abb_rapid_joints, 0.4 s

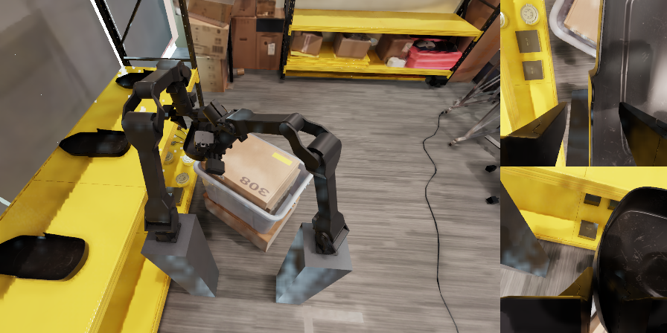R joints 53 112 84 -31 -20 -45, 248 167 179, 2 58 -81, 97 17 15, 4. L joints 2 114 98 -72 4 5, 386 249 194, 4 -6 -100, -6 -100 6, 43. Camera -254 -20 799, 61 3 -79, 7 -100 1
T_ROB_R: MoveAbsJ [52.7,112.2,83.8,-30.9,-19.6,-44.6], vmax, fine, tool0;
T_ROB_R: g_MoveTo 3.9;
T_ROB_L: MoveAbsJ [1.7,113.6,98.3,-72.4,3.9,5.0], vmax, fine, tool0;
T_ROB_L: g_MoveTo 43.1;

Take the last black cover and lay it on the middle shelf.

T_ROB_R: g_MoveTo 0.0;
T_ROB_L: MoveAbsJ [1.8,113.7,96.9,-70.8,3.9,4.8], vmax, fine, tool0;
T_ROB_L: g_MoveTo 0.0;
